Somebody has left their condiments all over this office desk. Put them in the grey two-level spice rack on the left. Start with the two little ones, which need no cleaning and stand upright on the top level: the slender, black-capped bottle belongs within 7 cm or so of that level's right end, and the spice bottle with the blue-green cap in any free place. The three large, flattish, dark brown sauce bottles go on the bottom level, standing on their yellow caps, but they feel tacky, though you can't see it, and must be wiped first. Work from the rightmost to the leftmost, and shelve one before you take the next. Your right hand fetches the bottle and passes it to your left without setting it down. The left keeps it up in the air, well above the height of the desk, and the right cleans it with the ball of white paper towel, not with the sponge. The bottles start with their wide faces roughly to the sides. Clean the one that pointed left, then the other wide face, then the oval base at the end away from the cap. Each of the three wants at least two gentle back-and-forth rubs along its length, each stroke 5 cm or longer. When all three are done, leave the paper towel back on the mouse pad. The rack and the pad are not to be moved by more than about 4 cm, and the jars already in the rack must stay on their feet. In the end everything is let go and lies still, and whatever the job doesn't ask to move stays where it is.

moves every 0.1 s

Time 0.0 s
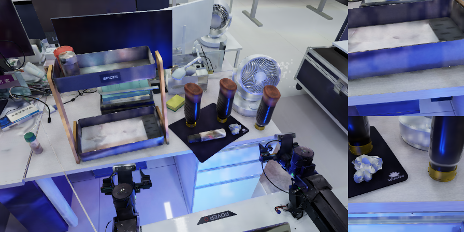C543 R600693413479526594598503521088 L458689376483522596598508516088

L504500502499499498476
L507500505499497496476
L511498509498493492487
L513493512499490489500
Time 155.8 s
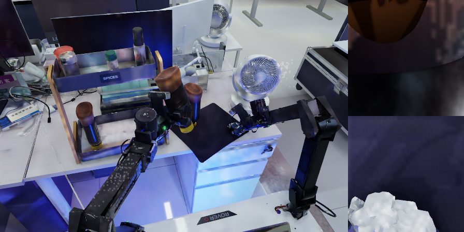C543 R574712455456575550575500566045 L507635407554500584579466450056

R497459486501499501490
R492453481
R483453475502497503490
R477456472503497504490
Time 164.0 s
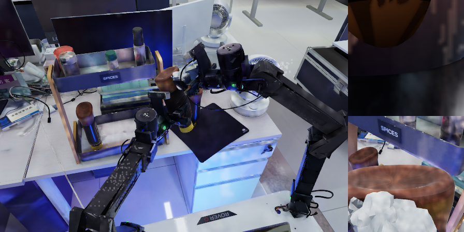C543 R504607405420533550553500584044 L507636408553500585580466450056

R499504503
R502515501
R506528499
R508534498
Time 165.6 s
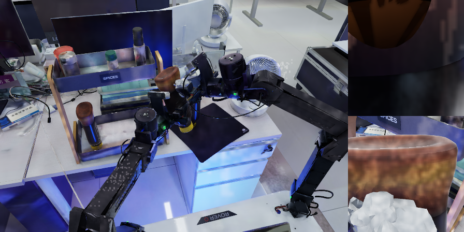C543 R505612405420533550553500585044 L507636408553500585580466450056

R492477506
R494488505
R498504503
R502515501
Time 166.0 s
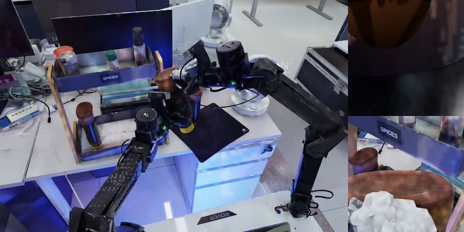C543 R504607405421534550554500584044 L507636408554501584579465450056

R506528499
R508535498 L499498501
R505524499 L499498501
R505524499 L499498500
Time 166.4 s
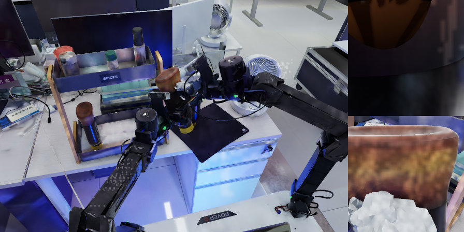C543 R507617404421535550554500584044 L507637408553502585580465451056

R507532498 L499498500
R505526499 L499498500
R503517500 L500498500
R504517500 L500498499
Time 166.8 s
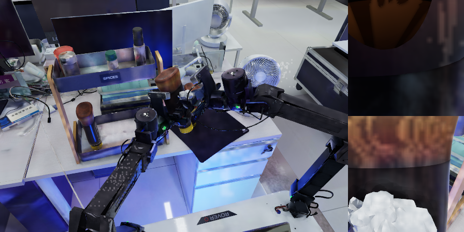C543 R510625403420534550553500585044 L507637408553502585580466451056

R501507501 L500498499
R497494503 L500498500
R492479506
R489467508
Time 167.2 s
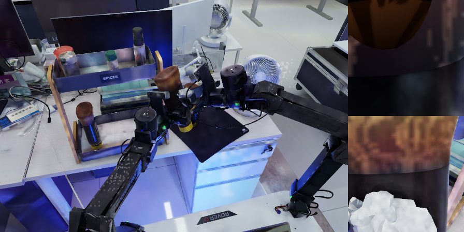C543 R508620404421534550553500585044 L506635408552500585580466451056

R493479506 L502502499
R498497503 L502502499
R499505502
R499505502
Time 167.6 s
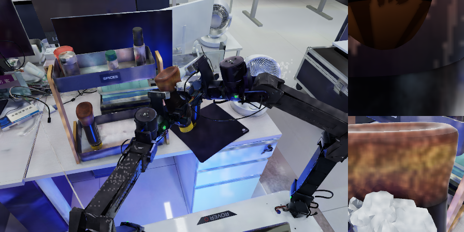C543 R507616404420534550553500585044 L507635408553500585580466450056

R500500500500500500490
hold
hold
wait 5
R510497494
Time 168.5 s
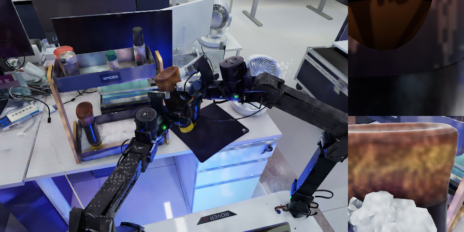C543 R507616404420534550553500585044 L507635408554500584579466450056

R520492488
R529492482 L498501501
R533492480 L493501504499496500490
R529496482 L492501505499495500490
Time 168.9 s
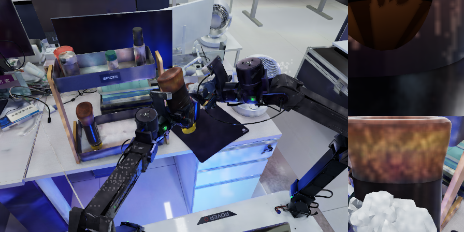C543 R517614397420534550553500585044 L509635406557500582577466446056

R528505484 L493501504508495513490
R529513484 L493501504517495526490
R529513485 L494501504521495532490
R528511485 L494501504522495534490
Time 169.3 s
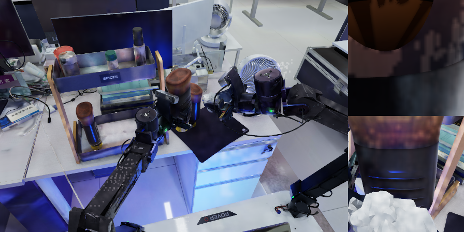C543 R528619391420535549553499585044 L509635407557500582582501443056

R528513484500502501490 L494501504523495535490
R527513485 L493500504522495534490
R528514485 L493500504525495538490
R529516485 L493501504528495543490
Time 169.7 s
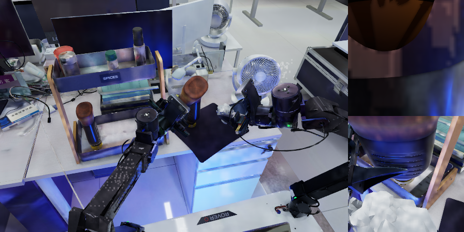C543 R539624384420534550553499585044 L509635407557500582569554452056

R521512490 L494501503521495532490
R517509493 L494501503522495535490
R515510492 L493501504527494542490
R511506495 L493502504531494549490
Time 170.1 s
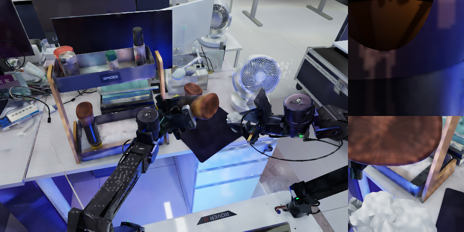C543 R545628380420534550553499585044 L509634406557500582531593479056

R505502500 L493503504533494550490
L493503504533494551490
L494504504533494551490
R491509507 L494504504533494551490
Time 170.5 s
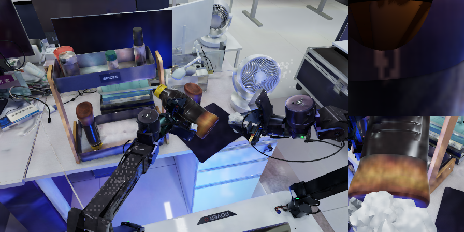C543 R546629381421534551554499584044 L509634406557500582469592522056

R481518513 L493503504533494551490
R473521515 L493503504529495545490
R471519514 L493503505525495539490
R471516514 L494503504522495535490
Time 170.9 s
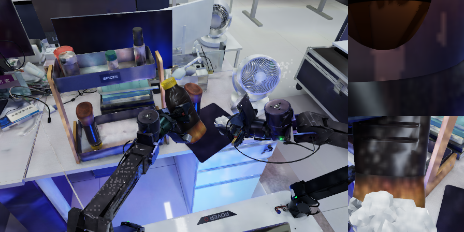C543 R537638387422536552555499583044 L509634406557500582428549549056

R481508508 L494503504514495522490
R481509509 L494504504506496510490
R478512512 L494504504501496502490
R475517513 L494503504499496500490
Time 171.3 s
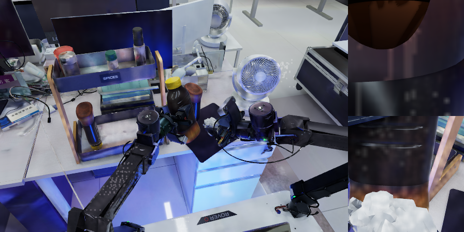C543 R529645391422536551555499584044 L509634406557500582422533553056

R483509507 L494503504498496500490
R486503506 L494503504498496500490
R486502507 L494503504498496499490
R486505507 L494503504499496499490
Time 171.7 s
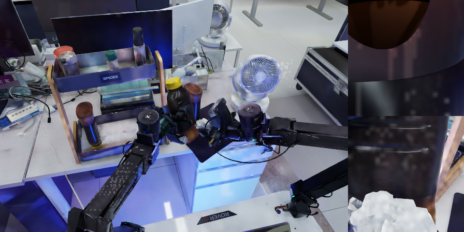C543 R524649394422536551555500584044 L509634406557501582422533553056

R489503505 L494502504499496499490
R491501504 L494502504499496499490
R492500504 L494503504498496499490
R492499504 L494503504498496499490
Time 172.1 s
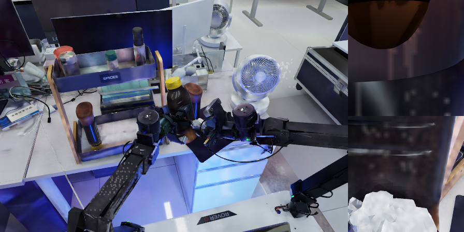C543 R521651396422536551555500584044 L509634406556500583422533553056

R492499503 L494503504498497499490
R492499503 L496503503
R492499503 L498503502
R494498501 L500502501
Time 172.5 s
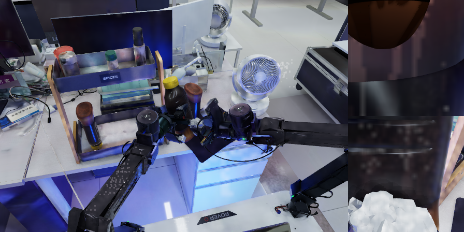C543 R519651398422535552555500583044 L507635407553501585419533549056

R496497500 L502501500
R498497499 L503501499
R498497499 L503501499
R498497499 L503501499
R498497499 L503501499
R498497499 L503501499
R498497500 L503501499
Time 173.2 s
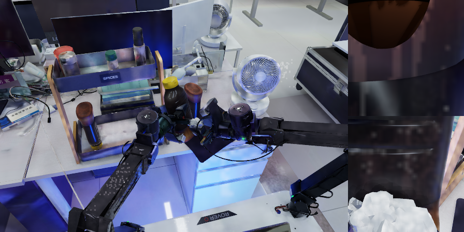C543 R518651398422535551555500584044 L507635408552501585419533549056

R498498500 L503501499
R499498500 L503501499
L503500498
L503500498
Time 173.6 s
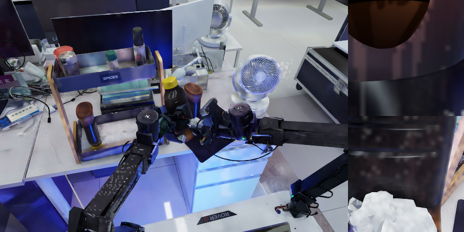C543 R518651398421535551554500584044 L507635408552501585420534549056

L503500498
L503500498
L503500498
R495487503 L503500498
R492475506 L503500498
R493477506 L503500498
R497486506500501497490 L502500498
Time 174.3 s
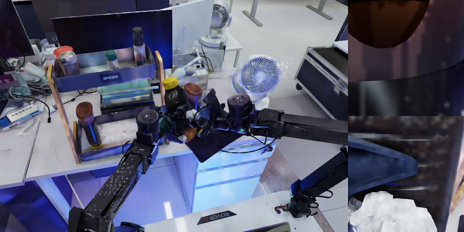C543 R515641399420532550553500585044 L507635408553501585421536549056

R502504502499501496490
R506515499499501497490
R510529496
R513539494499502497490 L499497500
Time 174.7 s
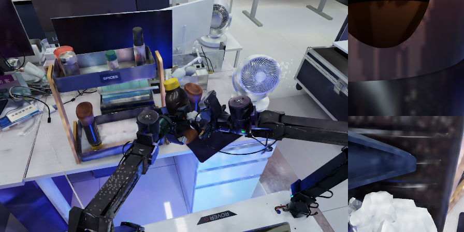C543 R516645398420532550553500585044 L508636407554503584421536550056

R510532496499502497490 L498496501
R511532496499502497490 L498495501
R514538494499502497490 L499495501
R512533495499502497490 L498495501
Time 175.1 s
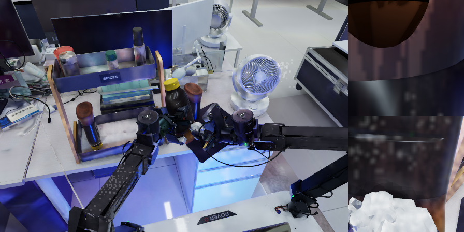C543 R520656395420533550553500585044 L508637407554503584421535550056

R508524497499502497490 L498495501
R508521498 L498495501
R505512500499502497490 L498495501
R501500503499502497490 L499495501
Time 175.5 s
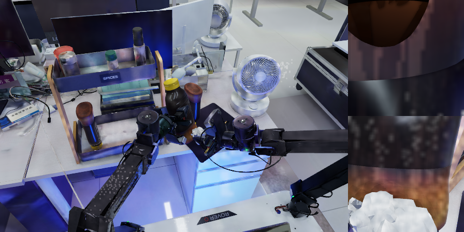C543 R521659395420533550553499585044 L508636407554503584421535550056

R496484507499501497490 L499495501
R493472509 L499498500
R491466510
R492468510
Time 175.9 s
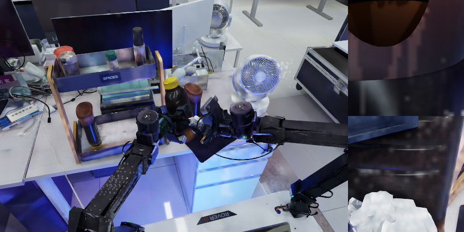C543 R517646398420533550553500585044 L508635407554501584421535551056

R494479507
R497487505
R501504501 L499501501
R505515498 L499502501
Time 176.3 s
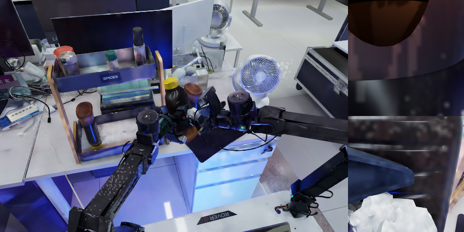C543 R515641399420534550553500585044 L508635407555501584421535551056

R509528495 L499501501
R512538493 L498499501
R509530495 L498498501
R510529496 L498497501
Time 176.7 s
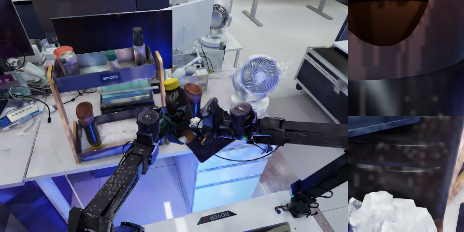C543 R518651397420533550553500585044 L508636407554503584421535550056

R513535494 L499497501
R511530495 L499497501
R508521498 L499497501
R507519498 L499497501
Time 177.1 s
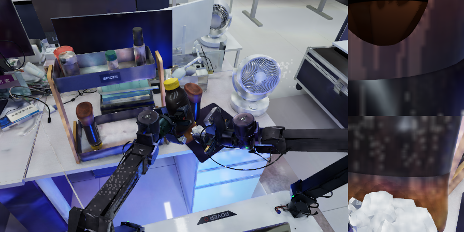C543 R521659395420533550552500585044 L508636407554503584421535550056

R504510500 L499497501
R501498503499502498490 L499497501
R496483507 L499497501
R492470510
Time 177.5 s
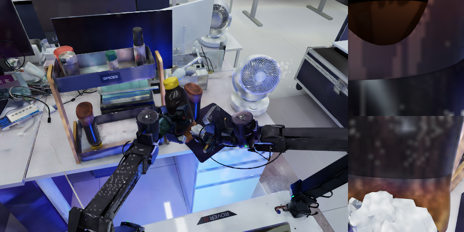C543 R519654396420534550553499585044 L508635407554501584421534550056

R491466510
R491468510
R494479507
R497487505
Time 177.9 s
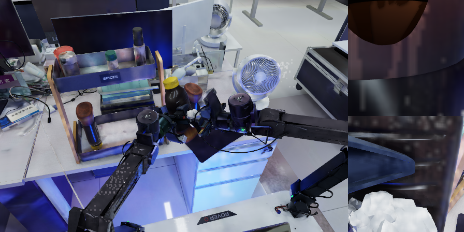C543 R515641399420533550553500585044 L508635407554501584421535550056

R501504501499501497490
R505514499
R509529496
R513538493
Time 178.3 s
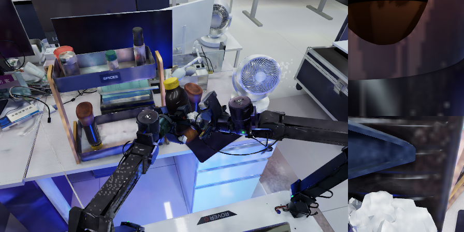C543 R517646398420533550553500585044 L508636407554502584421535550056

R510529495 L499498500
R510528496
R512533494
R510528495
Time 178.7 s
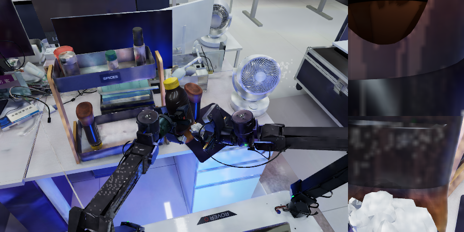C543 R520657395420534550553499585044 L508636407554502584420534550056

R507520498
R507518498
R504510500
R500498504
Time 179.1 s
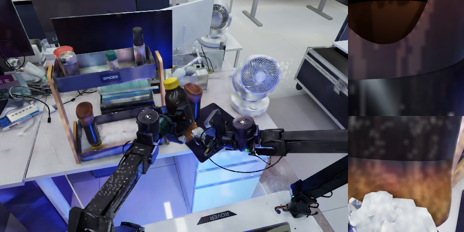C543 R521660394420534550553499585044 L508635408553502585420534550056

R496483508
R492471509
R495480506 L502502499
R500497502 L502502499
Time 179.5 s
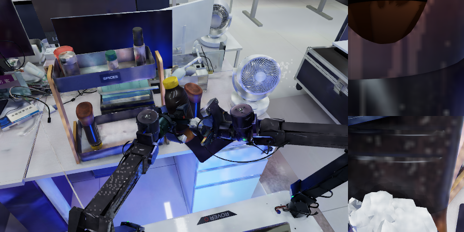C543 R518650397420533551554500584044 L507635407553501585421535550056

R503507501499500497490 L500502499
R502507501 L500502500
R500500500500500500490
hold
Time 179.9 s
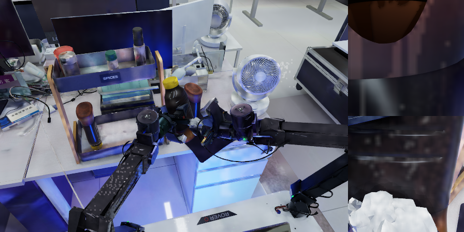C543 R518650397420533550553500585044 L507635407553501585421535550056

hold
L501502499
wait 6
R511497494
R521492488
R527486483 L498502502
R528483482 L491503506500494501490
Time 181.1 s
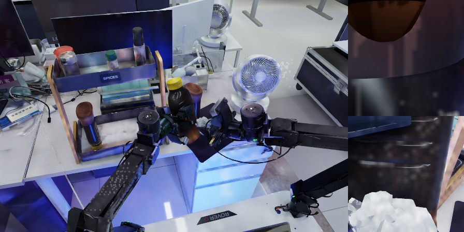C543 R525645393420532551554499584044 L510634405559501581424535555056

R525485483 L491502506500494501490
R522478486498501498490 L491502506491495488490
R520474488498502498490 L492502506482496475490
R520472489499502498490 L493502505478496468490
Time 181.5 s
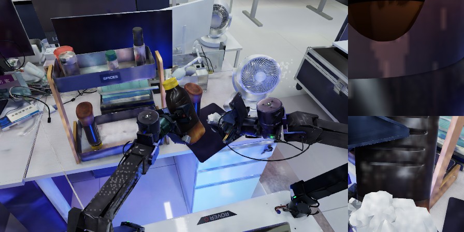C543 R533635388421532552555499584044 L510635406557501582431555548056

R519473489499502498490 L493502505474497463490
R519472489499502497490 L493501505472497459490
R515480492498502498490 L493501505477497467490
R512486494498502498490 L493500505475496463490
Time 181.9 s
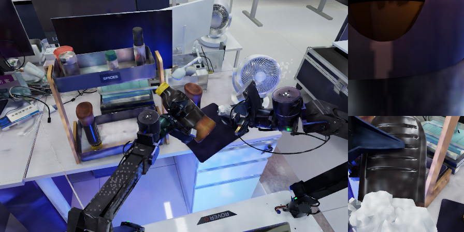C543 R539624385422533554557499582044 L509635406557501582465590524056

R510488494499501497490 L493500505470497456490
R508492496 L493500505465497449490
R504499498 L493499505464497448490
R494506502 L493500505476497466490
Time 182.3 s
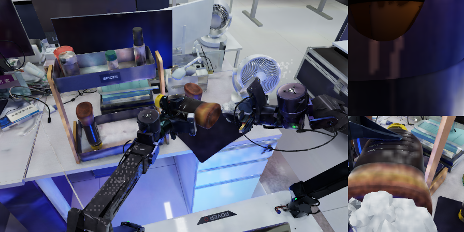C543 R540621384424534555558498582044 L509635406557500582520597486056

R487507506 L493501505489496485490
R488505504 L493502505496496496490
R489505502 L493502505498496499490
R489504502 L493501505499496499490
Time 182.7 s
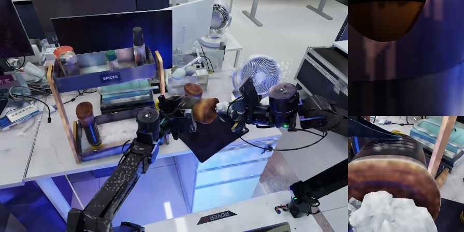C543 R536622386424534555559498581044 L509635406557500582527594481056

R488505503 L493501505499496499490
R491504501 L493501505499496499490
R493503501 L493501505499496500490
R493504501 L494501505499496500490
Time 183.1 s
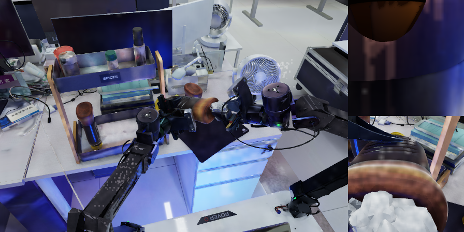C543 R533623388424534555559498581044 L509635407557500582528594480056

R492504501 L494501505499496500490
R491504500 L494501504500496500490
R492505500 L497500503
R494504499 L499499502
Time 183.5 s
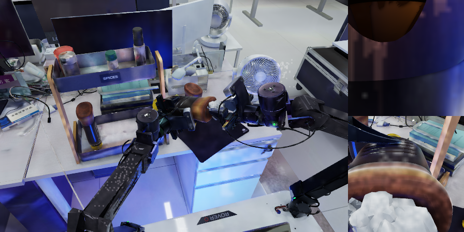C543 R531624389424534556559498581044 L507635408553501585528594481056

R495504497
R496504496
R497504497 L502499500
R497504497 L502499500
R496504497
R496504497 L502499500
R496504496 L502499500
R497504496 L502498499
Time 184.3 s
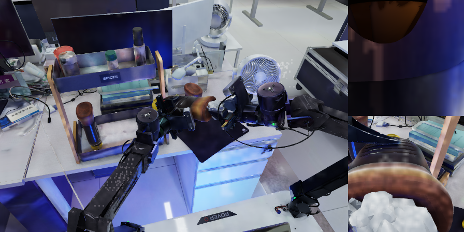C543 R531624389425534556559498581044 L507635408553501585528594481056

R497504497 L501498499
R497504497 L501498499
R497504497 L501498499
R497504497 L501498499
R497504496 L501499499
R497504496 L501499499
R497504497 L502498499
R498503497 L502498499
R498503497 L501499499
R498504497 L501499499
R498504497 L502498499
R498503498 L502499499
R490501487498497499490 L502499499
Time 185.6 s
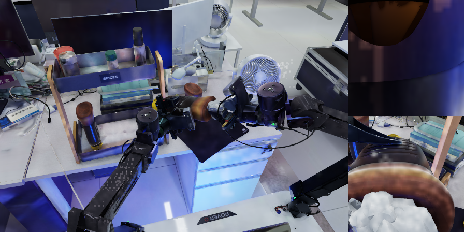C543 R530624389424534555558499581044 L507635408553501585528594481056

R482499476498495500490 L501499499
R483501476498496500490 L501499499
R489502483 L502499499
R499502497 L502499499
